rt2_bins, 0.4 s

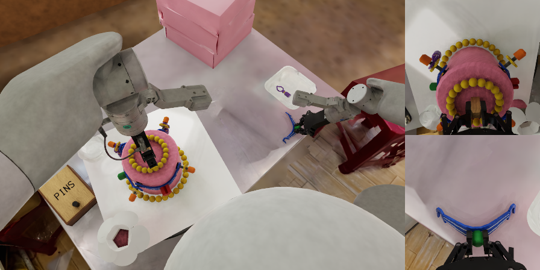R 328 -467 20, 29 35 -89, 77 -64 0, 16. L 356 43 339, -1 0 -100, -100 2 1, 14. Camera 108 37 897, 37 -19 -91, -47 -89 0

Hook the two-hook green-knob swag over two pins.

0 128 128 128 128 128 128 247 128 127 124 129 128 128 140
